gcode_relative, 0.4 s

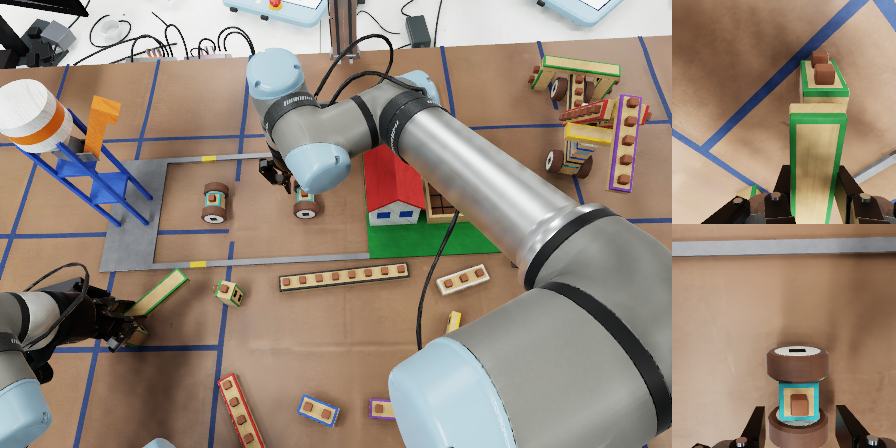R 612 86 75, 0 0 -100, 3 -100 0, 48. L 358 371 97, 25 -24 -94, 70 72 0, 31. Camera 192 -19 828, 41 5 -91, 0 -100 -5

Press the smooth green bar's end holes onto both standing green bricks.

T1 G91 G1 X0.0 Y0.0 Z0.0 A0.0 B0.0 C0.0 S48.3
T2 G91 G1 X2.3 Y2.3 Z-0.8 A0.0 B0.0 C0.0 S0.1
